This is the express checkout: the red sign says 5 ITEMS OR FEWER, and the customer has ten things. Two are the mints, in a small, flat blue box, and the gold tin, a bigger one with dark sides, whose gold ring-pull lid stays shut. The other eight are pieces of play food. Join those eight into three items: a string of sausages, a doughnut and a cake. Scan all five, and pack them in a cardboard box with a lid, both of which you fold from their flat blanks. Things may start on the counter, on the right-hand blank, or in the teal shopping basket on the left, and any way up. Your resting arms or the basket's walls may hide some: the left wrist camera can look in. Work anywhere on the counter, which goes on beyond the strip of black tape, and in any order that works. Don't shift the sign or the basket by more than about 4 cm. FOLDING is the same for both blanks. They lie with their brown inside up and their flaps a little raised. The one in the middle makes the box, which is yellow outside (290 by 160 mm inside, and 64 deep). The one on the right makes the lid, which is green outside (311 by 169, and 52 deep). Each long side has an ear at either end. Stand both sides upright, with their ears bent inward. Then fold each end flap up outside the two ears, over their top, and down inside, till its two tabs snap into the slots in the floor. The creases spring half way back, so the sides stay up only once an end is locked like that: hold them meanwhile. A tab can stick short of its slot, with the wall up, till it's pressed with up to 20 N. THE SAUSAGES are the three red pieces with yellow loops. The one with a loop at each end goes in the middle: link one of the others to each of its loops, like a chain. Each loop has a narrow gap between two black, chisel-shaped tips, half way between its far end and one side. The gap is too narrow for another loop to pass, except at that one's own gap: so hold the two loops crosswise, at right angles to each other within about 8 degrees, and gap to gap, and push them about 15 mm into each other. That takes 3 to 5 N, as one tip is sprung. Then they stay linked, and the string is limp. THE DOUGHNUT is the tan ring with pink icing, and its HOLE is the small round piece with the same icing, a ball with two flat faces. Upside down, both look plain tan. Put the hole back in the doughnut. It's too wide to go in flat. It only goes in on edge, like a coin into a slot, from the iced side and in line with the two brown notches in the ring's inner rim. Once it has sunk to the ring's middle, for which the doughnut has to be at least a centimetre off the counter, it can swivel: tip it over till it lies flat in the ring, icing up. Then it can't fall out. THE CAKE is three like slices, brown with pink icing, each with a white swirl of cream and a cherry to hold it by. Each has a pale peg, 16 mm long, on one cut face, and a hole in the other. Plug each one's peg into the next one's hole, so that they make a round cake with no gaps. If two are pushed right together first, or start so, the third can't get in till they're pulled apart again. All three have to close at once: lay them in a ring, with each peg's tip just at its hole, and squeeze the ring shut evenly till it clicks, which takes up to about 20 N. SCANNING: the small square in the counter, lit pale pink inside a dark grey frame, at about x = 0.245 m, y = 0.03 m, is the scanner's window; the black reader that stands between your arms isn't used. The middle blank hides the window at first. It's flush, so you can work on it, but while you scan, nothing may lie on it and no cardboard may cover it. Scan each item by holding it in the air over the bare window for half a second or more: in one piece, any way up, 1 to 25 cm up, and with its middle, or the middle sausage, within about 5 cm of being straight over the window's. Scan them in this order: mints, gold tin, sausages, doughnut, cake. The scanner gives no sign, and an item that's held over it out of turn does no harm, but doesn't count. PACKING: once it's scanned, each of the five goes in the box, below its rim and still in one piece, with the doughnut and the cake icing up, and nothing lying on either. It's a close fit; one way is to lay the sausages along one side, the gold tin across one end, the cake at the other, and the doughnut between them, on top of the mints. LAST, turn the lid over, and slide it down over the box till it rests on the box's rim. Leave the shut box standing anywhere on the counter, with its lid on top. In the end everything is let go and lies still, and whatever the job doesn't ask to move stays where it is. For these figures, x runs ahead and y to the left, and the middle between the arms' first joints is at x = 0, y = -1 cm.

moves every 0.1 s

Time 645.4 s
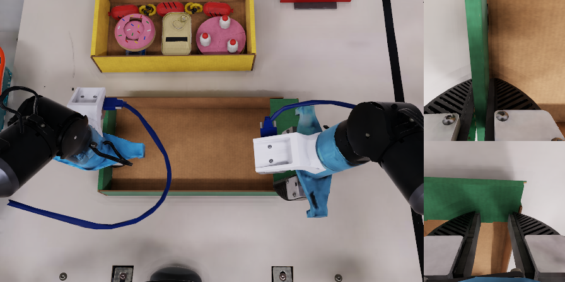C574 R527656280471596497506499400033 L452666287500600506600500499010

R503503509508521501500
R503503509509522500500
R503503508508522500500
R503504507508522499500
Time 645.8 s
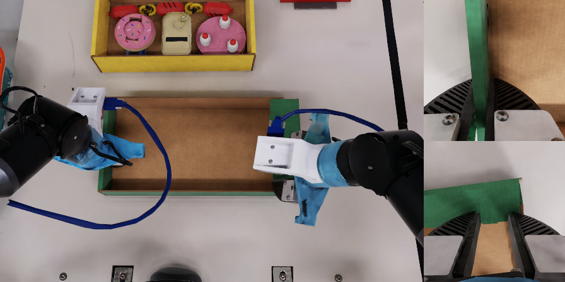C574 R528655281472595513480508402033 L452666287500600506600500498010

R504504507507523499500
R504504506507523499500
R504505506506523499500
R505505505506522498500
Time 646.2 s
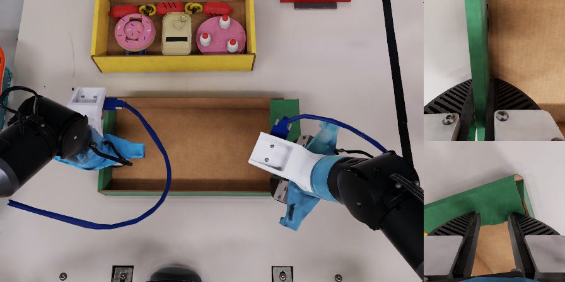C574 R529655281479594526458516411033 L452666287500600506600500498010

R505506504505522498500
R506506503504522498500
R506506502503523498500
R507507501501523499500
